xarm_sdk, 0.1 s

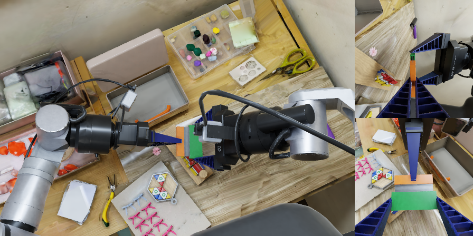R 298 -68 98, 23 69 -69, 95 -32 -1, 80. L 314 -27 106, -29 -92 -26, -8 -25 97, 9. Camera 181 19 957, 21 -7 -97, -32 -95 0
right.set_servo_cartesian([298.5, -67.7, 98.4, -179.5, -46.6, 71.3])
right.set_gripper_position(656)
left.set_servo_cartesian([313.8, -26.5, 105.8, 105.0, 0.0, -17.7])
left.set_gripper_position(74)

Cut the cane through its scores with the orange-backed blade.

right.set_gripper_position(541)
left.set_servo_cartesian([311.7, -31.5, 104.8, 105.1, 0.0, -17.8])
left.set_gripper_position(0)
